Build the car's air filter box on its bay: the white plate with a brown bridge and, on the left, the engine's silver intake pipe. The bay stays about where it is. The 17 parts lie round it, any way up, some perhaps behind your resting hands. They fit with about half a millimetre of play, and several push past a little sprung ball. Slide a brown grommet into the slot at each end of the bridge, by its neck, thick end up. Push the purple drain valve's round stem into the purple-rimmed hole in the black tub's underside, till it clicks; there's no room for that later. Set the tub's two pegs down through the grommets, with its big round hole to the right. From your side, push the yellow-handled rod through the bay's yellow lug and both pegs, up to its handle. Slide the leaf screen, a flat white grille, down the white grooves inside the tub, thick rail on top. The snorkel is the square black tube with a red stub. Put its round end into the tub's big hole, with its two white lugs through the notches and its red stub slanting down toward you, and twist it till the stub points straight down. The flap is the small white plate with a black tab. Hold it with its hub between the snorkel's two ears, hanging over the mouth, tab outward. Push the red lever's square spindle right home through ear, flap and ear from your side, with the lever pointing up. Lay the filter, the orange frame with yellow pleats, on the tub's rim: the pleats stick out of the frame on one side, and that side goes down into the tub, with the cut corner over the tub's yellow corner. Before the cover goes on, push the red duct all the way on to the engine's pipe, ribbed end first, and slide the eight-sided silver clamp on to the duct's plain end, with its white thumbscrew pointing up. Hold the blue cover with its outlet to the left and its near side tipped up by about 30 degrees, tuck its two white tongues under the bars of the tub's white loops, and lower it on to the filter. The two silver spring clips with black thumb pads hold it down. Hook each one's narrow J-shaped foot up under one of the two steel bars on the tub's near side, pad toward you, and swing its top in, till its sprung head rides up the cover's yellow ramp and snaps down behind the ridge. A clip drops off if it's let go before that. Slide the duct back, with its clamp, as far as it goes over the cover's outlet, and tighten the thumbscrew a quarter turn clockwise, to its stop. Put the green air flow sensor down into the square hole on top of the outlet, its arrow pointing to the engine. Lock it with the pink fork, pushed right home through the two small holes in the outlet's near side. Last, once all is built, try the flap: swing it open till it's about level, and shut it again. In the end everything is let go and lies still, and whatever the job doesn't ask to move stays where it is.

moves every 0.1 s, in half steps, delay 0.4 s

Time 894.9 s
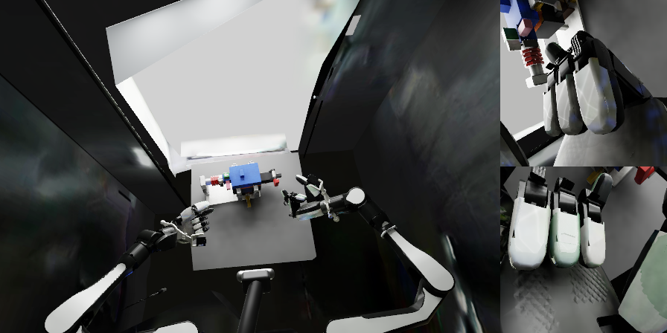C564 R533744349479557579569451553055 L459750331545496589509600500052

hold
hold
hold
hold
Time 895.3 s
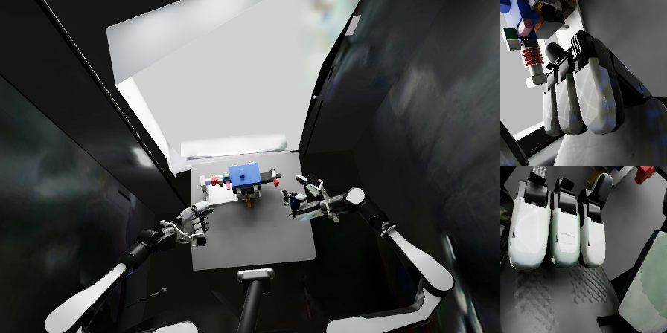C564 R533744349479557579569451554055 L459750331545496589509600500052

hold
hold
hold
hold
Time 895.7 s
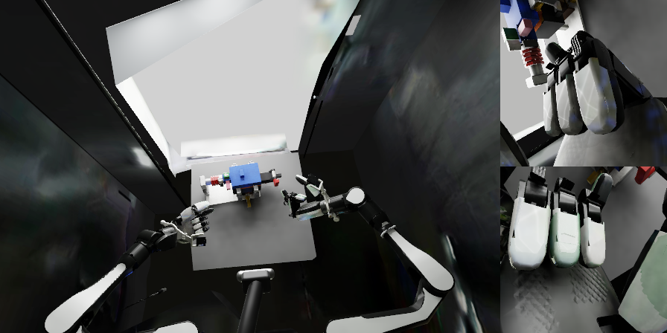C564 R533744349479558579569451554055 L459750331545496589509600500052

done
